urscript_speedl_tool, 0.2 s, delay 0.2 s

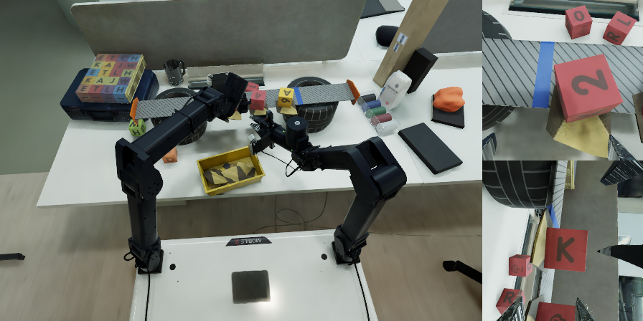R 25 683 603, -73 14 67, -10 -99 9, 32. L -75 639 636, -10 68 72, 99 -1 15, 76. Camera 858, -2 84 55, 100 3 0

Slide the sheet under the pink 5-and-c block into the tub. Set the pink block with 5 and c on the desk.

speedl(in_tool([0.000, 0.000, 0.000, 0.00, 0.00, 0.00]), a=5) # right
rq_move(162) # right
speedl(in_tool([0.016, 0.036, 0.007, 0.00, 0.00, 0.00]), a=5) # left
rq_move(33) # left
